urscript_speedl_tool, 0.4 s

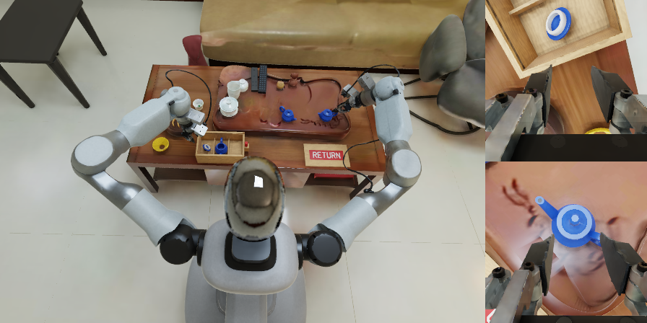R 458 1026 831, -34 86 38, 74 0 67, 40. L -213 1054 675, 6 99 10, -42 12 -90, 34. Camera 1176, 1 88 47, 100 -1 0

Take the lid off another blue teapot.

speedl(in_tool([0.009, 0.006, 0.019, 0.01, -0.03, 0.00]), a=5) # right
rq_move(146) # right
speedl(in_tool([0.000, 0.000, 0.000, 0.00, 0.00, 0.00]), a=5) # left
rq_move(161) # left
